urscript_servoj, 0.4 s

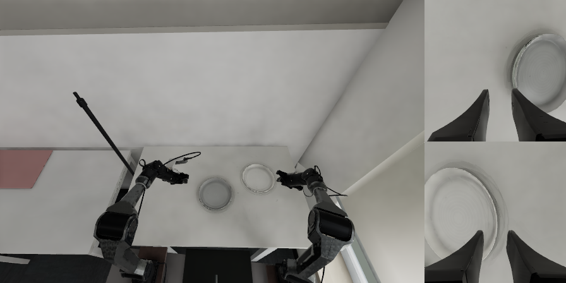R joints -18 105 -66 31 44 -8, 394 -346 85, 38 24 -89, -44 -80 -40, 23. L joints -6 99 -71 -31 54 12, 368 172 121, 20 -40 -89, -9 -92 39, 22. Camera -41 -6 921, 65 3 -76, 3 -100 -2
servoj([-0.3120, 1.8270, -1.1587, 0.5448, 0.7615, -0.1399]) # right
rq_move(188) # right
servoj([-0.1034, 1.7354, -1.2316, -0.5373, 0.9427, 0.2089]) # left
rq_move(191) # left

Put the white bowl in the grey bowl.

servoj([-0.2841, 1.8727, -1.1405, 0.5589, 0.7003, -0.1464]) # right
rq_move(192) # right
servoj([-0.1053, 1.7441, -1.2347, -0.5323, 0.9474, 0.2030]) # left
